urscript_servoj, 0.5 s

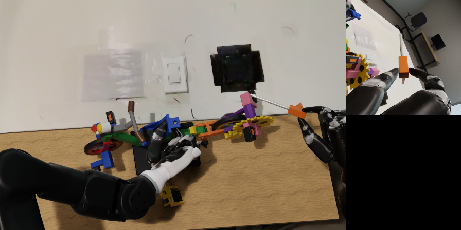R joints -18 -71 29 -34 2 19 -44, 408 -271 326, 73 67 -16, 49 -35 80, 13, tips 14 92 167, 13 125 187, 6 91 124, -8 97 116, -31 110 118. L joints -98 28 -112 -27 97 -3 -46, 462 -10 201, 100 3 -7, -1 -87 -49, 8, tips -11 103 161, -12 139 167, -3 110 116, 11 112 111, 35 114 109. Camera 139 15 1118, 35 -4 -94, -12 -99 0
servoj([-0.3193, -1.2337, 0.4988, -0.6015, 0.0393, 0.3292, -0.7639]) # right
rq_move(220) # right
set_thumb([0.014, 0.092, 0.167]) # right
set_index([0.013, 0.125, 0.187]) # right
set_middle([0.006, 0.091, 0.124]) # right
set_ring([-0.008, 0.097, 0.116]) # right
set_little([-0.031, 0.110, 0.118]) # right
servoj([-1.7183, 0.4906, -1.9534, -0.4710, 1.6854, -0.0487, -0.8074]) # left
rq_move(235) # left
set_thumb([-0.011, 0.103, 0.161]) # left
set_index([-0.012, 0.139, 0.167]) # left
set_middle([-0.003, 0.110, 0.116]) # left
set_ring([0.011, 0.112, 0.111]) # left
set_little([0.035, 0.114, 0.109]) # left

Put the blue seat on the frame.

rq_move(255) # right
set_index([0.013, 0.124, 0.187]) # right
servoj([-1.6926, 0.4668, -1.9733, -0.4748, 1.7413, -0.0544, -0.8785]) # left
rq_move(255) # left
set_index([-0.012, 0.138, 0.167]) # left
